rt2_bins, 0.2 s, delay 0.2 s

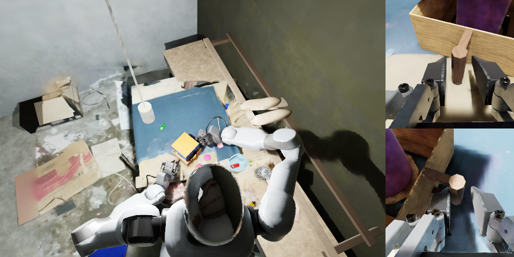R 565 16 46, 29 61 -73, 93 -37 5, 23. L 421 150 39, 80 -34 -49, -38 -93 3, 29. Camera -86 40 1342, 50 0 -87, -3 -100 -2

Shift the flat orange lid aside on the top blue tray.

0 128 128 128 128 128 128 196 128 128 128 128 128 128 177
